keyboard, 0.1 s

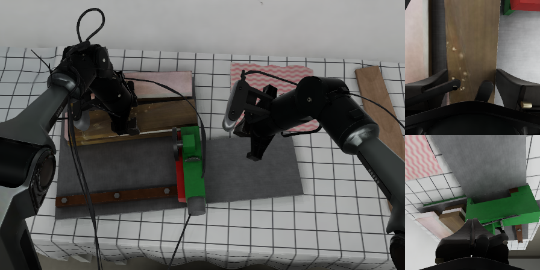R 59 708 348, -48 86 18, -26 5 -96, 0. L -177 798 427, 19 98 1, 13 -2 -99, 64. Camera 876, -2 90 43, 100 2 0

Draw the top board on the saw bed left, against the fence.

L> a14 f1 s1 e1 x14
